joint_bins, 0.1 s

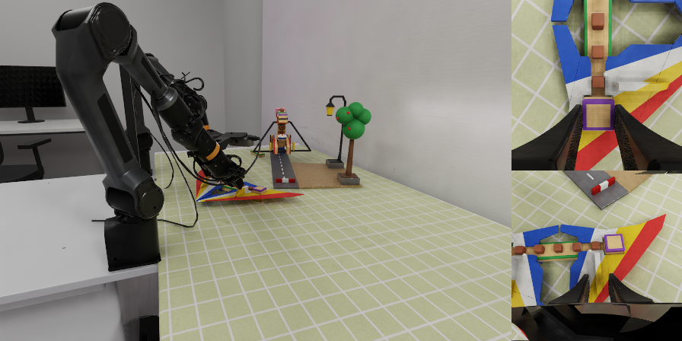R joints 40 74 -23 87 -8 -81, 250 -125 62, 58 33 -74, 51 -86 1, 24. L joints -44 92 -52 -8 37 15, 220 48 52, 15 -22 -96, -84 -55 -1, 31. Camera 32 -842 319, 35 89 -28, 93 -36 1

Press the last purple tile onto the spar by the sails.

128 128 128 128 128 128 61 128 128 128 128 128 128 0
